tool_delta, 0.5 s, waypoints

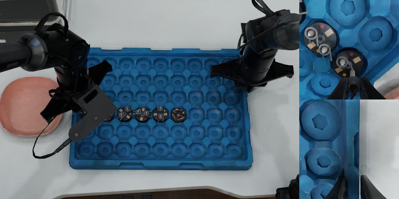R 203 940 449, 0 100 1, 100 0 -1, 12. L -138 922 394, 0 100 1, -73 1 -69, 10. Camera 970, 0 91 40, 100 0 0

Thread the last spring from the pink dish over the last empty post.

R500500500500500500488 L500501506500500500495
